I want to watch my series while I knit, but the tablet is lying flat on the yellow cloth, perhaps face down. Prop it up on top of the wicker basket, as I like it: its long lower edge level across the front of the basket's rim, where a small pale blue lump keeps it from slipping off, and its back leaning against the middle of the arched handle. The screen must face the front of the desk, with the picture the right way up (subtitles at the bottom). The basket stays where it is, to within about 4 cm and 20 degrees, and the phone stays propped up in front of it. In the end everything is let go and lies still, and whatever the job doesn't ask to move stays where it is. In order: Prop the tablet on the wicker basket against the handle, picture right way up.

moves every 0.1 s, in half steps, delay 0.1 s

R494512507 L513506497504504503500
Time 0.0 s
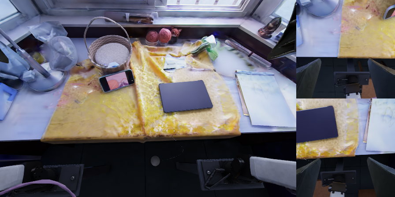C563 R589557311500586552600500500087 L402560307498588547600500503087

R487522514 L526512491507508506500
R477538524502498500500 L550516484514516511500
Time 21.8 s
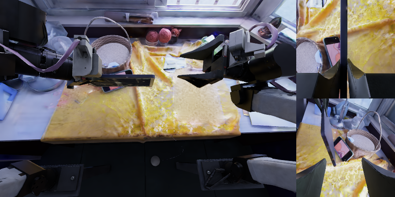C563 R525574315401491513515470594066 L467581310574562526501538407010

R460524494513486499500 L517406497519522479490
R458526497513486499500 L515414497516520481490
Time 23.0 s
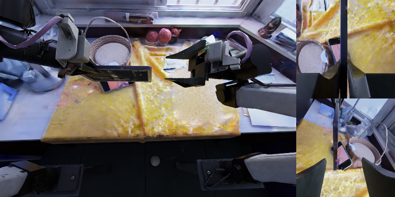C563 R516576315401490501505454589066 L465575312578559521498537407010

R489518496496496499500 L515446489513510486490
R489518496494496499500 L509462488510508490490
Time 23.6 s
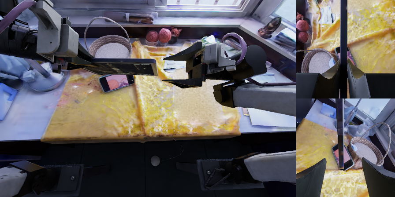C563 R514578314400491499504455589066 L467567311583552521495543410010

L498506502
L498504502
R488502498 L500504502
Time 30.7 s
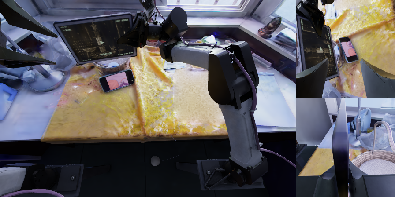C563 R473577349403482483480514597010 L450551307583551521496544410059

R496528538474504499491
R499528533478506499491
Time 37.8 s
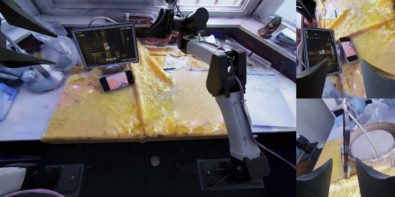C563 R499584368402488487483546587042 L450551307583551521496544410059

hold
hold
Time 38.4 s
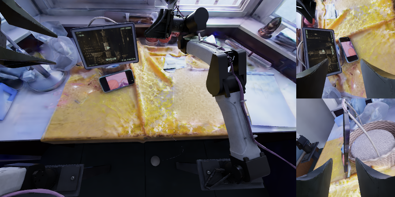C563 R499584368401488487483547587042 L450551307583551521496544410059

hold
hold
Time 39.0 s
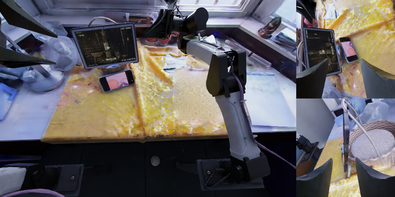C563 R499584368401488487483547586042 L450551307583551521496544410059

done
